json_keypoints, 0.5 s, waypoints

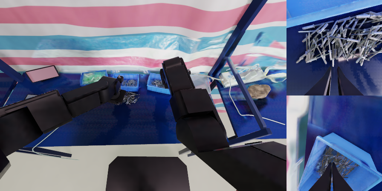R 637 -97 44, 33 -4 -94, -92 -24 -32, 2. L 518 169 23, 0 -1 -100, -24 -97 1, 11. Base. Camera 216 24 623, 50 1 -87, 1 -100 -1
{"right": {"points": [596.6, -91.9, 156.9, 646.8, -94.2, 47.3, 626.9, -99.4, 40.5]}, "left": {"points": [518.5, 170.1, 142.5, 514.7, 153.9, 22.7, 522.2, 184.3, 22.4]}, "base": [0.0, 0.0, 0.000]}

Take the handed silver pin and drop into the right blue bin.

{"right": {"points": [596.7, -92.5, 156.9, 646.0, -94.4, 47.1, 627.6, -99.1, 40.8]}, "left": {"points": [520.1, 170.2, 142.7, 516.5, 154.8, 22.8, 524.0, 185.0, 22.7]}}
